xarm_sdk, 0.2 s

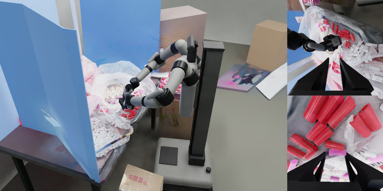R 450 -73 14, 5 -7 -100, 82 58 0, 55. L 393 81 178, 20 -73 -66, 0 67 -74, 30. Camera 78 1514 1246, 12 -82 -56, -99 -14 0
right.set_servo_cartesian([450.0, -73.0, 13.7, -179.8, 4.9, 125.4])
right.set_gripper_position(516)
left.set_servo_cartesian([393.0, 81.1, 178.2, -131.6, 7.6, -171.2])
left.set_gripper_position(281)

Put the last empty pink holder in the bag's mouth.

right.set_servo_cartesian([452.6, -70.3, 15.1, -180.4, 5.0, 125.5])
right.set_gripper_position(143)
left.set_servo_cartesian([392.9, 81.1, 178.1, -131.7, 7.7, -171.2])
left.set_gripper_position(282)
